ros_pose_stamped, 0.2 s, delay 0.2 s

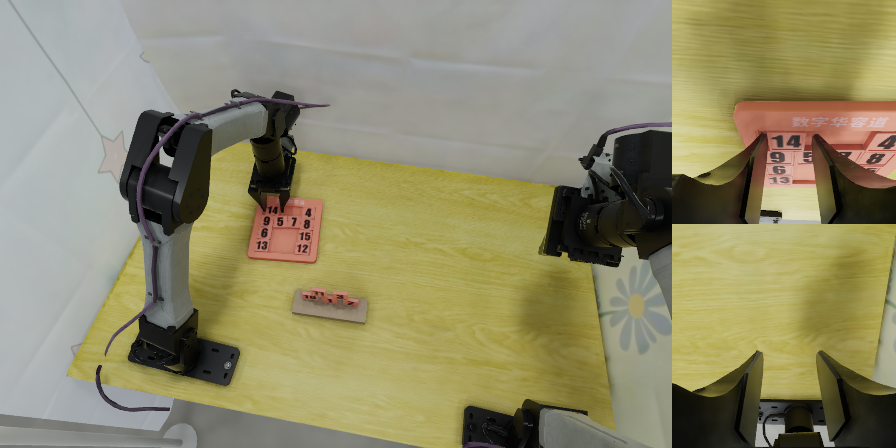R 264 -285 211, 46 3 -89, 2 -100 -2, 45. L 351 245 19, -1 0 -100, 13 -99 -1, 36. Camera -86 -3 781, 48 11 -87, 23 -97 0
right_pose: {position: {x: 0.2643, y: -0.2845, z: 0.2115}, orientation: {x: -0.972, y: -0.006, z: -0.237, w: 0.012}}
right_gripper: {position: 0.0447}
left_pose: {position: {x: 0.3507, y: 0.2449, z: 0.0194}, orientation: {x: -0.998, y: -0.066, z: 0.006, w: 0.003}}
left_gripper: {position: 0.0362}

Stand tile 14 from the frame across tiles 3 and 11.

right_pose: {position: {x: 0.2641, y: -0.2846, z: 0.2116}, orientation: {x: -0.972, y: -0.006, z: -0.236, w: 0.012}}
right_gripper: {position: 0.0460}
left_pose: {position: {x: 0.3506, y: 0.2450, z: 0.0191}, orientation: {x: -0.998, y: -0.066, z: 0.007, w: 0.003}}
left_gripper: {position: 0.0199}
